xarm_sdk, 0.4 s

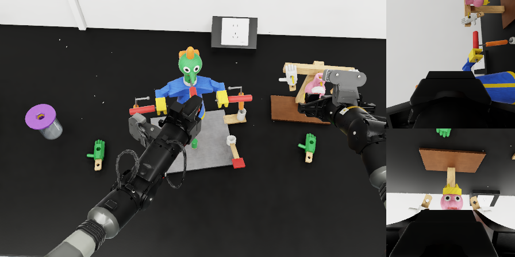R 578 -339 170, 78 -5 -63, 5 100 -2, 70. L 519 -27 242, 85 -52 -1, -1 0 -100, 13. Camera 135 -4 824, 49 -2 -87, -3 -100 1
right.set_servo_cartesian([578.3, -338.8, 169.5, -178.0, 51.1, 178.7])
right.set_gripper_position(692)
left.set_servo_cartesian([518.6, -27.0, 242.3, -90.5, -0.1, -121.6])
left.set_gripper_position(132)

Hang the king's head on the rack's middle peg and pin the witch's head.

right.set_servo_cartesian([578.4, -338.9, 169.6, -178.2, 51.2, 178.6])
right.set_gripper_position(697)
left.set_servo_cartesian([531.4, -26.3, 243.1, -90.7, 0.0, -121.5])
left.set_gripper_position(0)
